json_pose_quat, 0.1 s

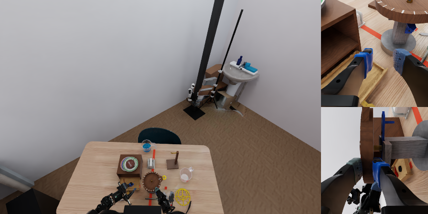R 222 -45 127, 85 52 -7, -6 -4 -100, 16. L 241 121 103, 60 -74 -30, -77 -63 1, 29. Camera -54 -70 1204, 71 1 -71, 2 -100 1
{"right": {"position": [0.222, -0.045, 0.127], "rotation": [0.595, -0.639, 0.356, -0.332], "gripper": 0.016}, "left": {"position": [0.241, 0.121, 0.103], "rotation": [0.255, 0.731, -0.344, 0.532], "gripper": 0.029}}

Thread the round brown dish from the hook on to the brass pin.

{"right": {"position": [0.223, -0.044, 0.120], "rotation": [0.596, -0.638, 0.357, -0.332], "gripper": 0.000}, "left": {"position": [0.240, 0.121, 0.103], "gripper": 0.030}}
